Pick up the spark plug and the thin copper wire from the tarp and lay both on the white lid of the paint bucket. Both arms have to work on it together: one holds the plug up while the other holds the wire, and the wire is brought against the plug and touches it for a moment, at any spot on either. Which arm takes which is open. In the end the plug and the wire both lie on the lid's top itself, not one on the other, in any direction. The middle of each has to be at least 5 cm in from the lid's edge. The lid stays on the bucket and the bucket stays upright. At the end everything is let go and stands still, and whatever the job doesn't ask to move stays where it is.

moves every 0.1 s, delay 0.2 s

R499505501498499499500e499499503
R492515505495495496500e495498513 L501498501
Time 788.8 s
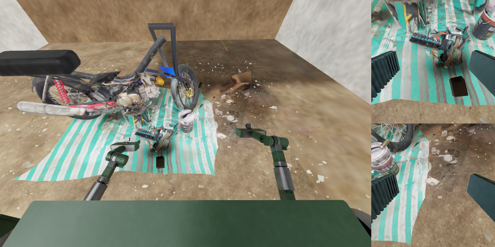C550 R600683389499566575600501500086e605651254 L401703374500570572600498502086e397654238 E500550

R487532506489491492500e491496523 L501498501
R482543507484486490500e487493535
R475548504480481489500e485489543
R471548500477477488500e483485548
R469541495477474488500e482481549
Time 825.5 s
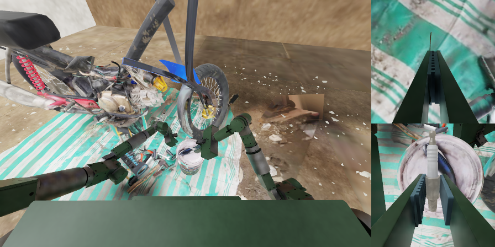C550 R513659334452587509518499598017e592645277 L481718383541590513529500404001e417628301 E500550

hold
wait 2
L499497502500500499500e496501500
L496489506502500496500e488503499
L491478512504500493500e476506497
L488468514505500490500e467506495
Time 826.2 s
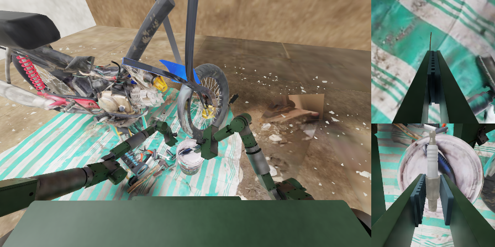C550 R513659334452587509518499598017e592645277 L480716384543589514528501404001e413629301 E500550

L486459513507500488500e459506493
L484450509508501487500e452506490
L484444501508503487500e451503489
L487440493508506487500e451501488
L489442485508507488500e453498488
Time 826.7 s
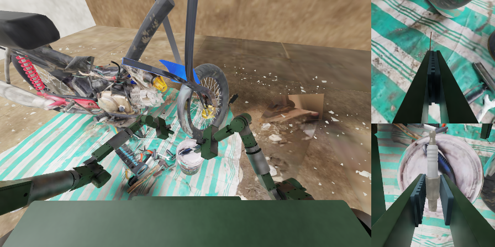C550 R513659334452587509518499598017e592645277 L474690390562575523527507404001e394631297 E500550

L491446480507507490500e457497487
L493455477505507492500e464496489
L495465479504506494500e472496491
L497480486502503496500e483498494
L499494494e493500497
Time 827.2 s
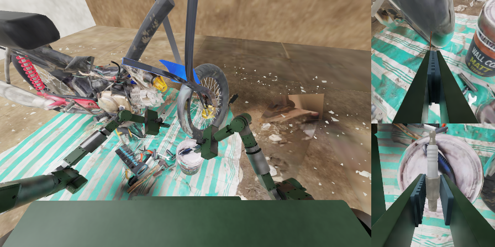C550 R513659334452587509518499598017e592645277 L470663380577560523517515403001e375630292 E500550

hold
hold
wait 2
L509497494500502500500e500498503
L532492475498506500500e501494510
L556487450495510500500e502489516
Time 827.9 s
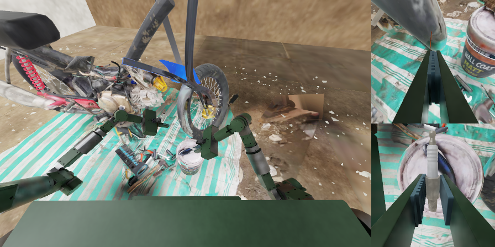C550 R513659333452587509518499598017e592645277 L473662375578559519514514402001e372628293 E500550

L565485430493513501500e503485521
L558489420492514502500e503484521
L543494426493512502500e503486518
L523498453495507501500e501491511
L508499481498503501500e500496504
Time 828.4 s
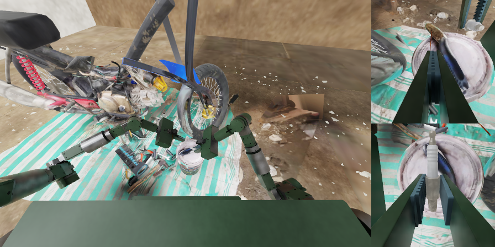C550 R513659333452587509518499598017e592645277 L500657341579561495493501400001e373623299 E500550

L501500497
hold
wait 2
L499500499
L498499497
L499499498e508517486
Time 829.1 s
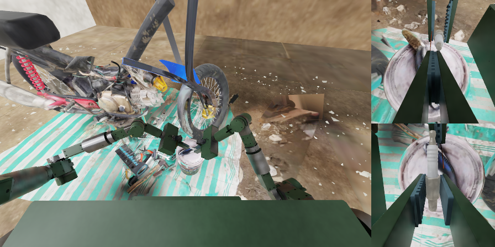C550 R513659333452587509518500598017e592645277 L502657336578562492491499400001e373622300 E500550

L499500498e511523482
L500501494
L499500496
Le505509492
Le505509492
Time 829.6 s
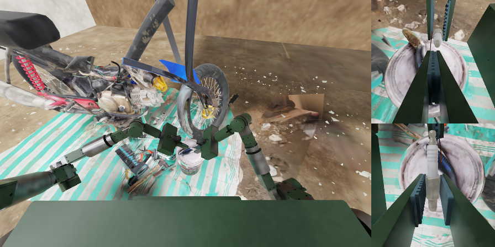C550 R513659333452587509518500598017e592645277 L501656336578562493492500400001e375627296 E500550

L501501498
hold
hold
L500500499
L500500497
L500500496e507511490
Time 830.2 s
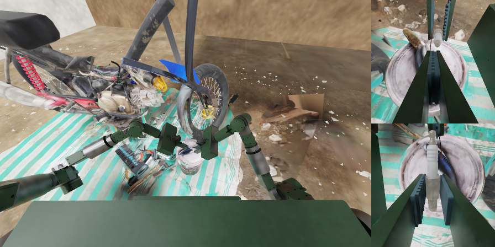C550 R513659333452587509518500598017e592645277 L501656336578562494492500400001e377629294 E500550

L501500496e509513488
L501501497
L501501498
hold
hold
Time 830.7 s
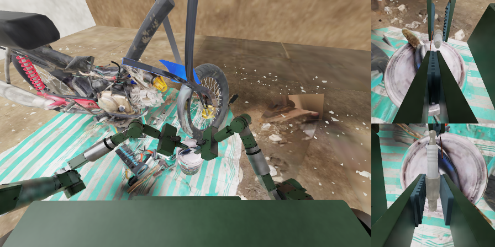C550 R513660332452587508517500598017e592646277 L500656335578562494492500400001e378632292 E500550

L500500498
L499500496
L500500495
L500501497e504507493
L500501498e504506494
L501501498
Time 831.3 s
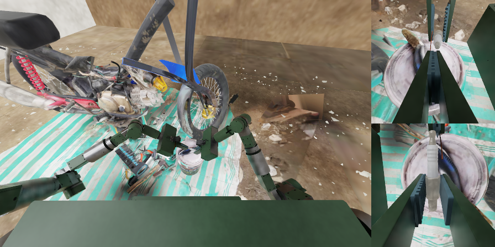C550 R512660332452587508517500599017e592646277 L500656335578562494493500400001e378632291 E500550

hold
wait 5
R500499496 L500501500500499500500
R500498492 L501502501
R501497492 L503504501500496502500
R502495493 L503506502500492503500
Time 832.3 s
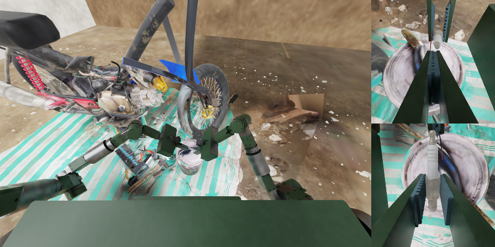C550 R513659331452588508518500598017e592646276 L501656334578562494493500400001e380634289 E500550

R503492495 L504508501500491503500e513515484
R503491496 L504509501500490503500e516517481
R502495497 L503505500499494502500
R502496498 L502505500500494502500
R502494497 L503506501500492503500
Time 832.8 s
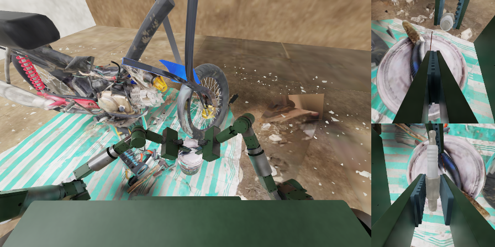C550 R514656330452587509519500598017e593646277 L503660333575566503506499400001e385639284 E500550

R502494497 L503505501500493503500
R502495498 L503504501500494502500e517512484
R502496498 L502505501500493502500e519513482
R502496497 L503505500499493502500
R502496497 L502504501500495502500
